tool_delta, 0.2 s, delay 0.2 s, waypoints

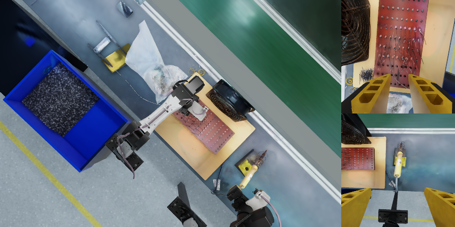R 314 1117 -277, 30 89 35, 73 1 -68, 94. L 100 1276 96, 27 93 -25, -61 -4 -79, 30. Camera 1415, 0 100 6, 100 0 0

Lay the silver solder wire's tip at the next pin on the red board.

R500500500500500500501 L503514475502510504499
